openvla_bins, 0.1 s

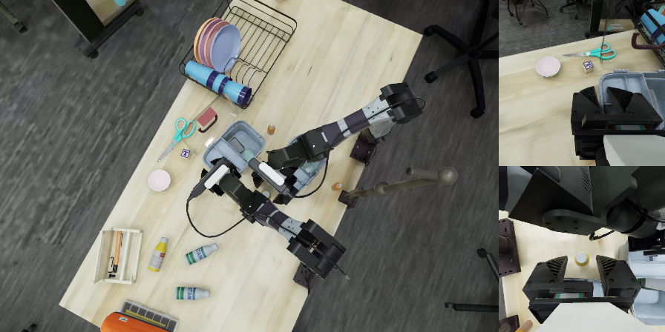R 56 91 1120, -45 66 61, -75 -64 14, 66. L -138 2 1162, -62 -48 62, 69 -71 13, 30. Camera 1244, -1 -19 -98

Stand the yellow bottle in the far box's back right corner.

129 128 129 128 128 128 181 128 128 129 127 129 128 83
